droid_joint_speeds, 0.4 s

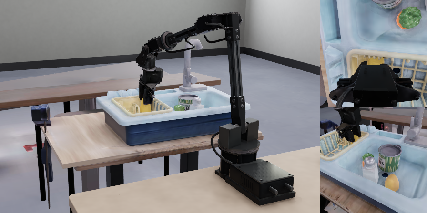R joints 16 8 12 -6 56 109, 358 89 95, 24 0 -97, -97 0 -24, 23. Camera -860 599 450, 87 -40 -28, -42 -91 0

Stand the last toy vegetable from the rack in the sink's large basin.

[0.00, -0.07, -0.14, 0.04, 0.20, -0.01, 0.69]
